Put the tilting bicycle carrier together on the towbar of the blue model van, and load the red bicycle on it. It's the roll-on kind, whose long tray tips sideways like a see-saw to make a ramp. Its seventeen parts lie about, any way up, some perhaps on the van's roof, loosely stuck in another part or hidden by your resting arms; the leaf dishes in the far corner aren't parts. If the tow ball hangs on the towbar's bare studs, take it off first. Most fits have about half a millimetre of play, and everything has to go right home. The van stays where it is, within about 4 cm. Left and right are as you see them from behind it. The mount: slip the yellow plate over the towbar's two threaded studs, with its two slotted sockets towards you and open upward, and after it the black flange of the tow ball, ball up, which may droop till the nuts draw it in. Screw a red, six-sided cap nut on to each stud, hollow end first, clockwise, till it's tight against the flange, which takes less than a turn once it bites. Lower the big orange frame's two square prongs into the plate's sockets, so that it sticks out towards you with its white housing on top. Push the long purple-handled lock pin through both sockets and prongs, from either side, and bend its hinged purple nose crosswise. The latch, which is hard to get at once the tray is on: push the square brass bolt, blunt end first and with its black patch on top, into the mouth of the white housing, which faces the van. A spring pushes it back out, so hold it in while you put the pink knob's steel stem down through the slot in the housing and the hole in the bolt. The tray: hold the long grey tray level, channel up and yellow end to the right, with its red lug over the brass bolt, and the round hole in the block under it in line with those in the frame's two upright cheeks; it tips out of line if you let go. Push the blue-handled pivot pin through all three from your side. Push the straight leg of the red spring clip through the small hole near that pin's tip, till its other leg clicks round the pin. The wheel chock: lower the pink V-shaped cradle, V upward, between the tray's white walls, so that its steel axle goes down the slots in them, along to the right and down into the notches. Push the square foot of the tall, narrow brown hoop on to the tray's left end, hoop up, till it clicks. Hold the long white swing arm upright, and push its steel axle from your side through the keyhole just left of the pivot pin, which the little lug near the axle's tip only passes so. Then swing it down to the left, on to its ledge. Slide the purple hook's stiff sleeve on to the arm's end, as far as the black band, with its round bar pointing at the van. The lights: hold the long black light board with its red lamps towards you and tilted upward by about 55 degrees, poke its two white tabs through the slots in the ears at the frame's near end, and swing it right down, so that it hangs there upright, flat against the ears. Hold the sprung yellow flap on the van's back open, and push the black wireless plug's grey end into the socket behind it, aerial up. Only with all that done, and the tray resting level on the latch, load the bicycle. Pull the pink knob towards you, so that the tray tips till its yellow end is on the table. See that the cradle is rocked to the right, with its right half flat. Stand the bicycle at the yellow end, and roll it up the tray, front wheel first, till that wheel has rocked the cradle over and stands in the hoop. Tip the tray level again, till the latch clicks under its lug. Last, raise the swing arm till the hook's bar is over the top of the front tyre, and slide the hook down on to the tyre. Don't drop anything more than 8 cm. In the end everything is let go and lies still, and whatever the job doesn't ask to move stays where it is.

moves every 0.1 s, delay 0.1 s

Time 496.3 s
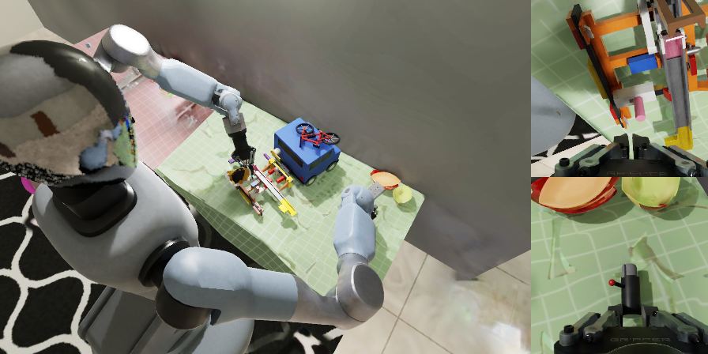C557 R602773390540587530559501419019e548675284 L491745411530578446591492540000e399631440

R479477499505500504490 L518493528507492494500
R474476498506499504490e506485476 L520495529507492494500
R481486501504499502490e505487486 L512497519504495496500
R480488502503499502490 L513499519504494496500
